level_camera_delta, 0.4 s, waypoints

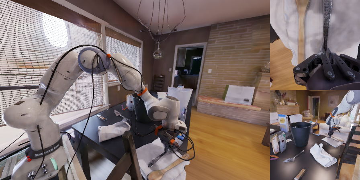R 206 500 491, 0 100 0, -56 0 83, 11. Camera 544, 0 23 97, 100 -1 0

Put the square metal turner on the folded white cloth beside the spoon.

R496498499500500501489
